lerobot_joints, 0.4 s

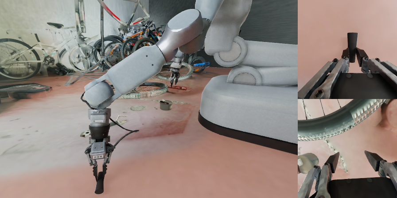R joints -39 35 -30 102 119 -29 61, 352 -259 137, 11 0 -99, -20 -98 -3, 69. L joints 48 -44 -19 -32 -137 -17 -55, 255 732 33, -16 29 -94, 70 71 9, 17. Camera -68 963 457, 46 -82 -34, -87 -49 0
{"right_j1.pos": -39.0, "right_j2.pos": 34.9, "right_j3.pos": -30.2, "right_j4.pos": 102.0, "right_j5.pos": 119.0, "right_j6.pos": -28.8, "right_j7.pos": 61.0, "right_grip.pos": 68, "left_j1.pos": 48.4, "left_j2.pos": -44.2, "left_j3.pos": -19.1, "left_j4.pos": -32.2, "left_j5.pos": -136.7, "left_j6.pos": -17.0, "left_j7.pos": -55.4, "left_grip.pos": 17}

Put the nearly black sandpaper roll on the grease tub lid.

{"right_j1.pos": -39.0, "right_j2.pos": 34.9, "right_j3.pos": -30.2, "right_j4.pos": 102.0, "right_j5.pos": 119.0, "right_j6.pos": -28.8, "right_j7.pos": 61.0, "right_grip.pos": 69, "left_j1.pos": 69.8, "left_j2.pos": -37.9, "left_j3.pos": -22.2, "left_j4.pos": -70.4, "left_j5.pos": -138.8, "left_j6.pos": -28.0, "left_j7.pos": -63.6, "left_grip.pos": 0}
